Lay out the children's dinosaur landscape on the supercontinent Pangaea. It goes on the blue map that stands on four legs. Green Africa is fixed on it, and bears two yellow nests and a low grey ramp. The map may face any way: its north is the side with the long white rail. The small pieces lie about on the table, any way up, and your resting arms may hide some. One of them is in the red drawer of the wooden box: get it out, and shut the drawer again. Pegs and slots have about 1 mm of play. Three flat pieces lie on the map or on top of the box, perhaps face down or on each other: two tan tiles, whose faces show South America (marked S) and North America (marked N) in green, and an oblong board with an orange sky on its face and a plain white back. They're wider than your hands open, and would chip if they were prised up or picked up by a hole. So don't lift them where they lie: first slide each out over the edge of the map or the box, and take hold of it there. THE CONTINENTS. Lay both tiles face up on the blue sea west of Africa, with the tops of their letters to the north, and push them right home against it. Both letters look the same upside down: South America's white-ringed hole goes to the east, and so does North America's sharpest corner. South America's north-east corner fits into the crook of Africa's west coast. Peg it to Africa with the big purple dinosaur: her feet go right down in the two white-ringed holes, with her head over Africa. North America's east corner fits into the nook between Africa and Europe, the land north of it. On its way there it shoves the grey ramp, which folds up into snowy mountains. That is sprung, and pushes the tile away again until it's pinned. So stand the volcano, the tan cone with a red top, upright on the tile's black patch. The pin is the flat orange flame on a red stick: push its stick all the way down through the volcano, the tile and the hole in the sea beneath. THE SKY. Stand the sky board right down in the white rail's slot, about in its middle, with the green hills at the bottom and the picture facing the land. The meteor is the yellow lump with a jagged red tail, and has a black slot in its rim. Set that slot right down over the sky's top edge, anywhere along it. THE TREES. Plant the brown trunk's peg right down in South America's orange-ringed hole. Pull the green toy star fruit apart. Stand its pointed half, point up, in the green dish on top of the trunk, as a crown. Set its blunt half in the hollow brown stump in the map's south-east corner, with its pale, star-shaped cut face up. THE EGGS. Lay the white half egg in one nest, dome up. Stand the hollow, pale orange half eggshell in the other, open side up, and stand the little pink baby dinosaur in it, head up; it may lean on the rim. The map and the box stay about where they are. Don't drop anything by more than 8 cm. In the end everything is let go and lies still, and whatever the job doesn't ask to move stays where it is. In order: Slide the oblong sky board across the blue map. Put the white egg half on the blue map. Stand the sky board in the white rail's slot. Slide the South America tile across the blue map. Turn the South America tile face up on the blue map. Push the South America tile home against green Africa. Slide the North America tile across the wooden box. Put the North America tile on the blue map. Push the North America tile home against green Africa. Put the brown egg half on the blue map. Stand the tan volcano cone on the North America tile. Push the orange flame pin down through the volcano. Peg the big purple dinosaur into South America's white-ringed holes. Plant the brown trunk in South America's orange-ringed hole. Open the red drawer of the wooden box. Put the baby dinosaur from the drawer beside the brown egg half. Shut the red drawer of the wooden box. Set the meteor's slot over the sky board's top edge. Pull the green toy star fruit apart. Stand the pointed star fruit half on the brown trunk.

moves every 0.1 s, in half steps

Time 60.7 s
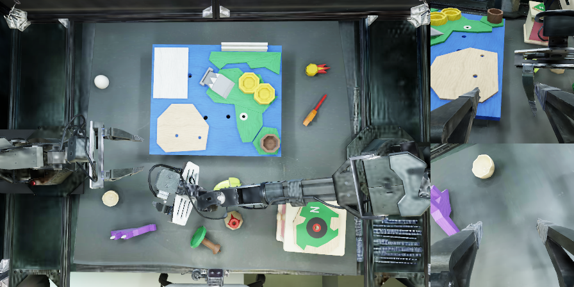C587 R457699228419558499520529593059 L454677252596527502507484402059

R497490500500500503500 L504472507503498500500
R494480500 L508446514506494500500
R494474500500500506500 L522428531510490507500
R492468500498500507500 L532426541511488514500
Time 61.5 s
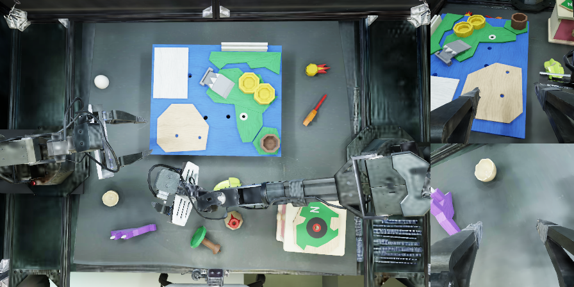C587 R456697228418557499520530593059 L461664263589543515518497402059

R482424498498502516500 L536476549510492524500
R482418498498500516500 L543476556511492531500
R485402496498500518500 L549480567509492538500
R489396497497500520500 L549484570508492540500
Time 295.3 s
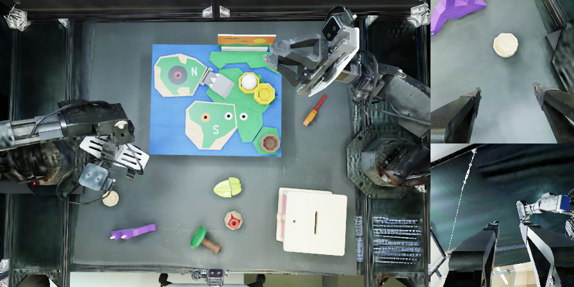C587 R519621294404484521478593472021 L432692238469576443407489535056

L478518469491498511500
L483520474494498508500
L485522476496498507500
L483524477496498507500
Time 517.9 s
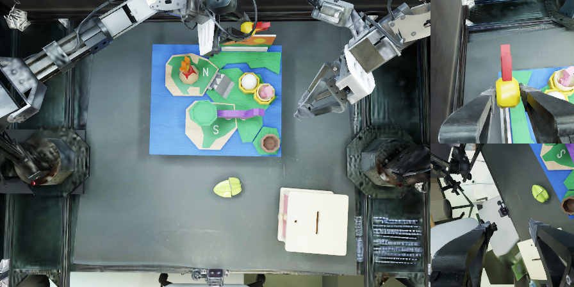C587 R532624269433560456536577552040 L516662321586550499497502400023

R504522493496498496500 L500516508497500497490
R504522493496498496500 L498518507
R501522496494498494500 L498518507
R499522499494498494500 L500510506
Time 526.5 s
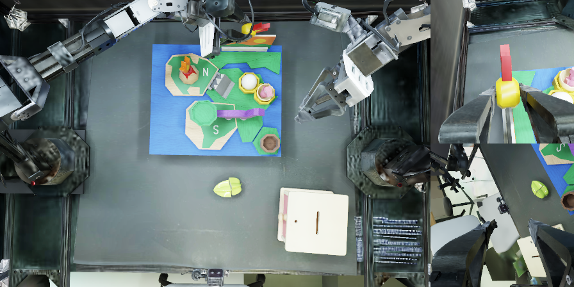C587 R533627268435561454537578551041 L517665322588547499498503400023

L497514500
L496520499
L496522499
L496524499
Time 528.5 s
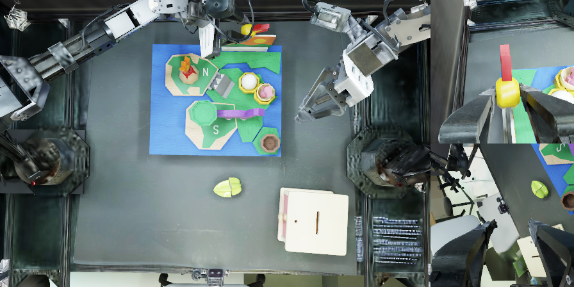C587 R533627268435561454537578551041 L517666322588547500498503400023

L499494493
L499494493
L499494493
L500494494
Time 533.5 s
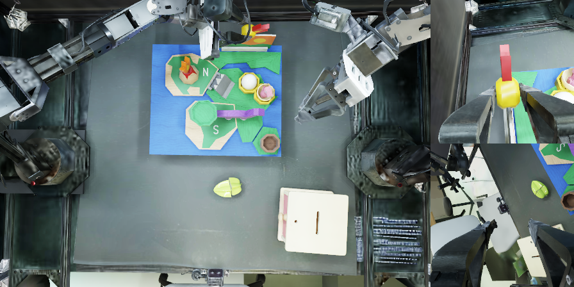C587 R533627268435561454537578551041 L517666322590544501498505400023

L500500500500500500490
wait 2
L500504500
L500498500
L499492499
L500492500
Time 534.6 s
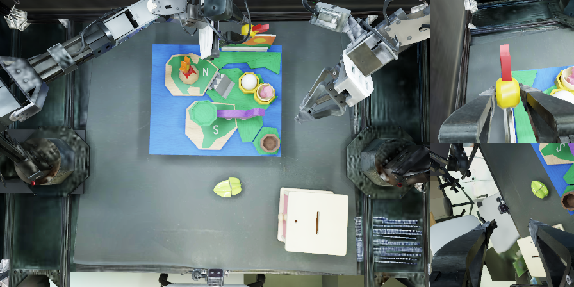C587 R533627268435561454537578551041 L517666322589545500498506400023

L500492500
L500492500
L501494501
L501494501
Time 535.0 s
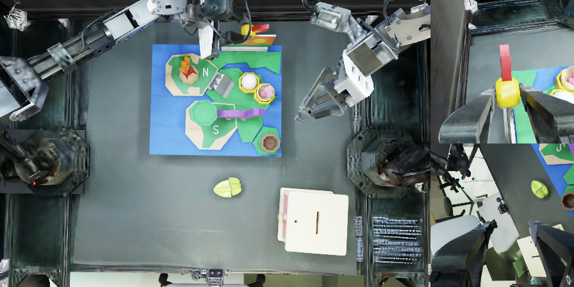C587 R533627268435561454537578551041 L517666322589545500498505400023

L500496500
hold
hold
L499498501499502504490
L496500504497506508490
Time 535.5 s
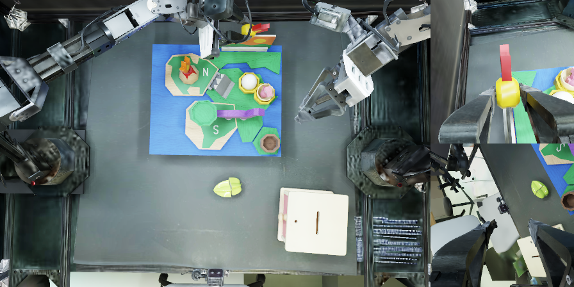C587 R533627268435561454537578551041 L517665322589546500497505400023

L497502506497504508490
L499508504
L501516501
L503518500
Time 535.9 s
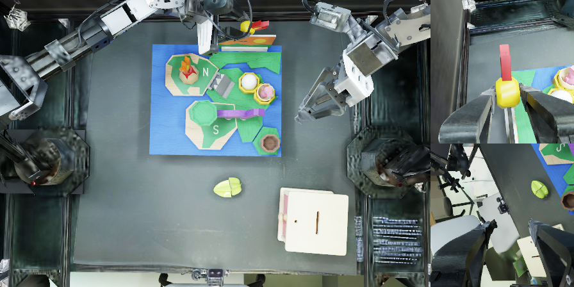C587 R533627268435561454537578551041 L516663322588547499496505400023

L503518500
L503518500
L503514500
L501510499
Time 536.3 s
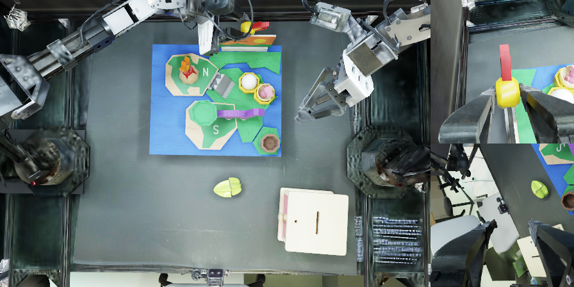C587 R533627268435561454537578551041 L516665322588548498496504400023

L501508499
L500504497
hold
hold
hold
hold
L500500497
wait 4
L499502499
L499504499
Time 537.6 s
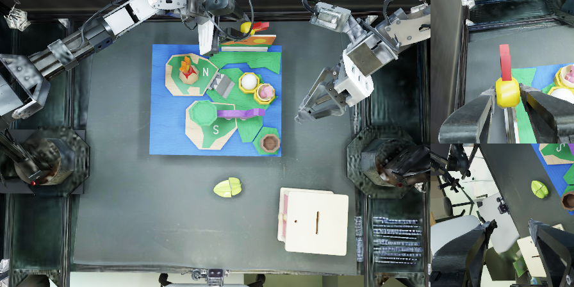C587 R533627268435561454537578551041 L516665322587548498496503400023

L499504499
L500504500
L500504500
L500506500
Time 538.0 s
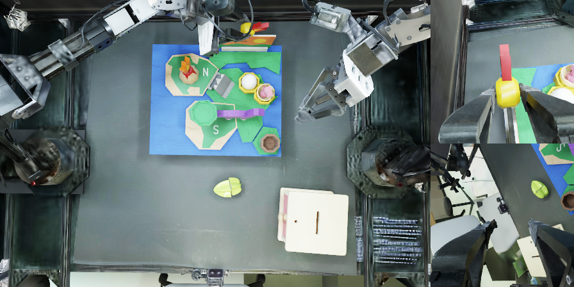C587 R533627268435561454537578551041 L516666322588548498496503400023

L500508500
L500508500
L500512500
L500516500
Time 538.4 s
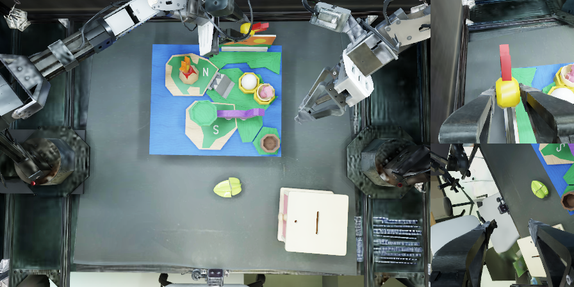C587 R533627268435561454537578551041 L516666322588548498496504400023

L500520500
L500524500
L499526499
L500500500500500500490
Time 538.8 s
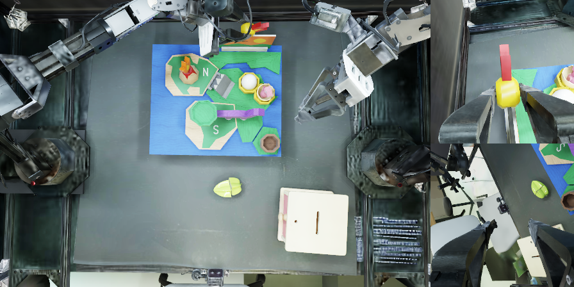C587 R533627268435561454537578551041 L517666323588547499497504400023

hold
hold
hold
L500496500
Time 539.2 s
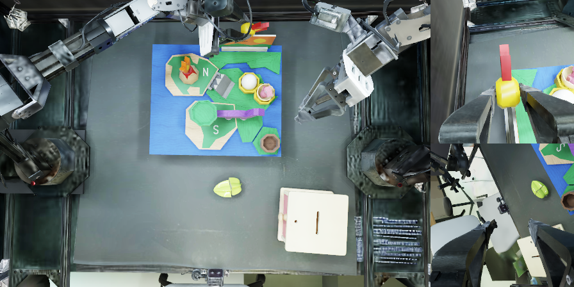C587 R533627268435561454537578551041 L517666322588547499497503400023

L500488500
L500490500
L500488503
L500490503
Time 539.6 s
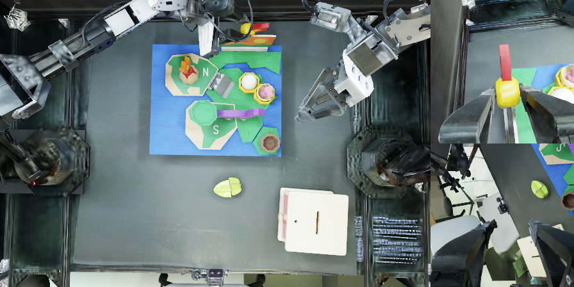C587 R533627268435561454537578551041 L517666322588548498496503400023

L503490500
L501490501
L501490501
L501490501
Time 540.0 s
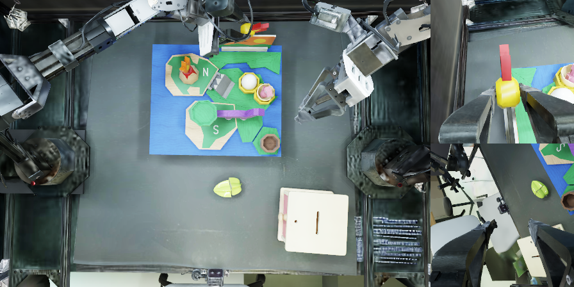C587 R533627268435561454537578551041 L517666322588548498496503400023

L501490501
L501490501
L501492501
L500494500
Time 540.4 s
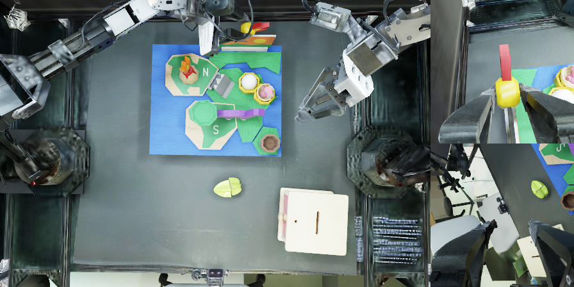C587 R533627268435561454537578551041 L517666322588548498496504400023

L500496500
hold
R501514504503506494500
R501526510506510489500
R504548518509518480500
R505562523512522475500
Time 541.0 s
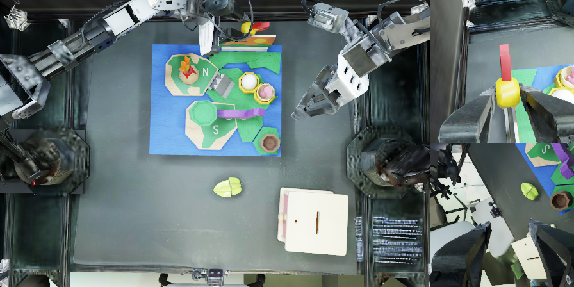C587 R533633271437567461547573550041 L517665322588547498496504400023

R511570528517524472500
R514572531520526472500
R518570538523526472500
R521570541524526473500
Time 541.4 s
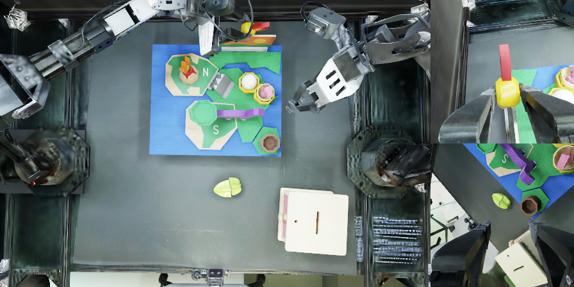C587 R535643276444579476563559549041 L517665322588547498496504400023

R522564546529526475500
R523560547531524478500
R523552550534522481500
R523548553538522482500
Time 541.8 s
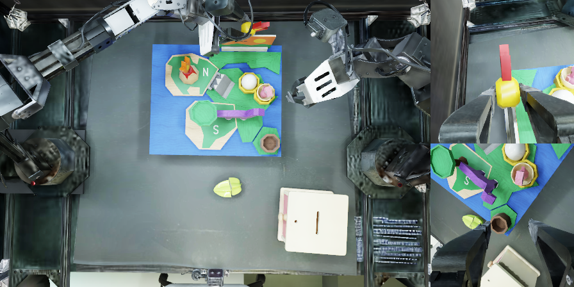C587 R539655285456590501579539547041 L517665322588547499496504400023

R520540555541520485500
R518534555543516489500
R515524555545512492500
R512516555545510495500
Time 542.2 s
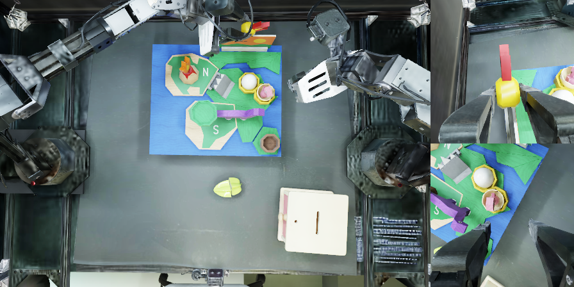C587 R541661293462590524586524546041 L517665322588547499496504400023

R505508548547504499500
R499500545548500501500
R488492537548494503500
R483486531548490506500
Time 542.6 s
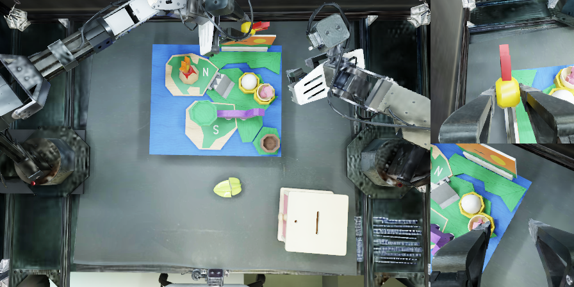C587 R541661301462579549586509551041 L517665322588547499496504400023

R479484518541488508500
R480484511532486507500
R483486505527488507500
R487488504520490506500
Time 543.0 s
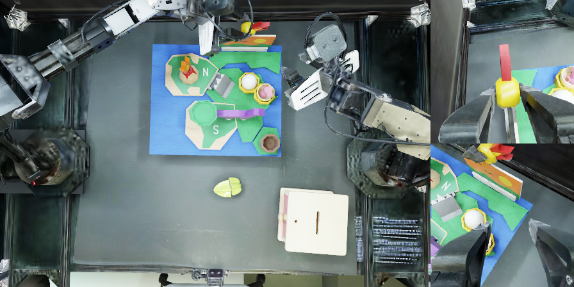C587 R537660302456568559582504557041 L517665322588547499496504400023

R487490501517490503500
R487490498515490504500
R486490494514490506500
R486490494513492504500
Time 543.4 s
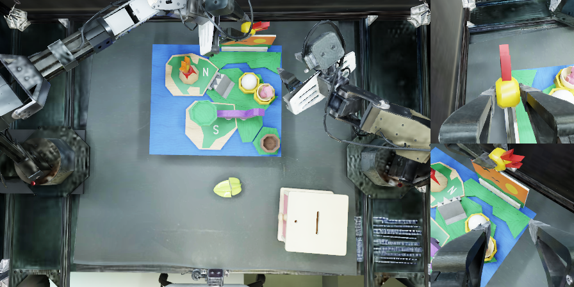C587 R535659302451562561578501562041 L517665322588547499496504400023

R492492497508494503500
R497496500507498502500
hold
hold
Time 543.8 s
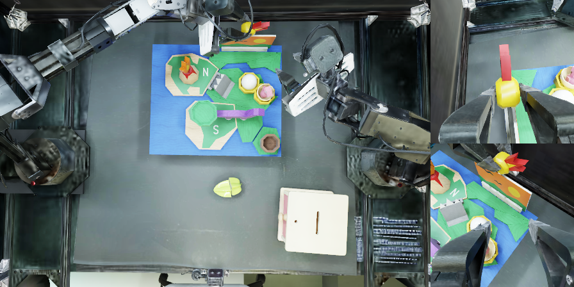C587 R534658302449560562577499563041 L517665322588547499496504400023

hold
hold
hold
hold
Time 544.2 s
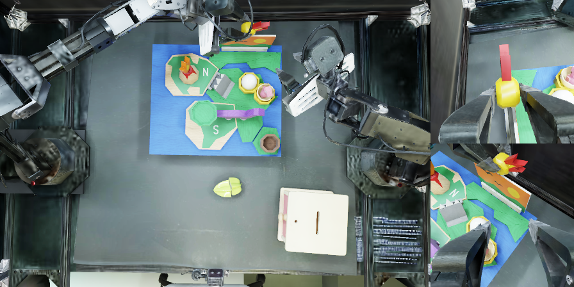C587 R534658302449559563577499564041 L517665322588547499496504400023

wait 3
L500502497
L500504494501504501490
L500504494
L500504497
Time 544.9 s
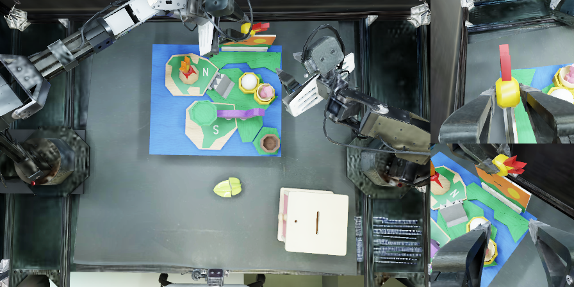C587 R534658302449559563577499564041 L517665322588548498495504400023

hold
hold
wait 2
L500506500
L500506500
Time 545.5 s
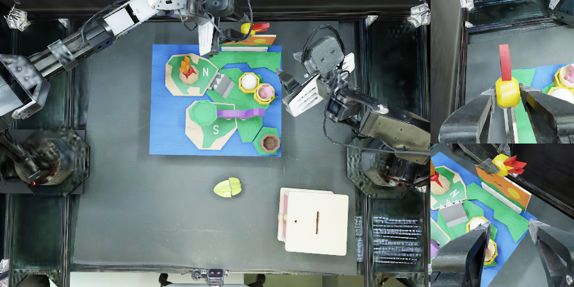C587 R534658302449559563577499564041 L517665322588548498495505400023

L500508500
L500510500
L500512500
L500514500
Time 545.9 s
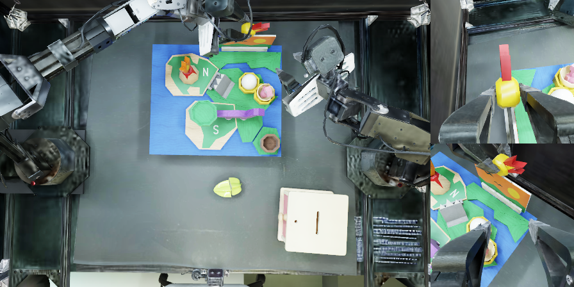C587 R534658302449559563577499564041 L517665322588547498494505400023

L499516501
L499518501
L497524500
L499528499
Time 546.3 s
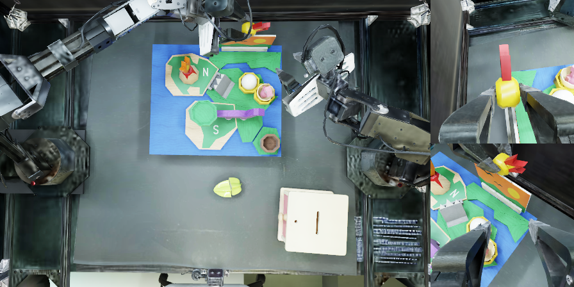C587 R534658302449559563577499564041 L517665322589547498494506400023

L497534497
L497536497
L497536497
L497538497
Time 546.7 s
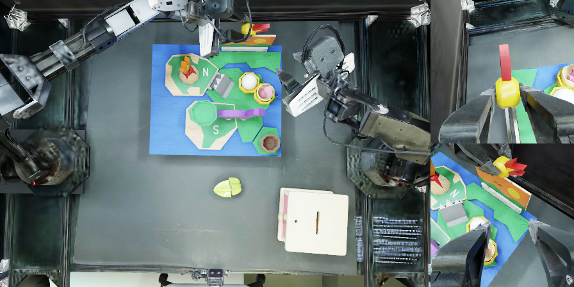C587 R534658302449559563577499564041 L517666322589546498494507400023

L497540497
L497544497496498504490
L500500500500500500490
L500500500
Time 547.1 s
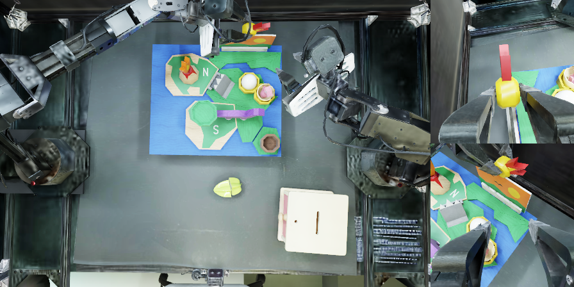C587 R534658302449559563577499564041 L517666322589545499495507400023

hold
L501504499
L500504500
L500498500
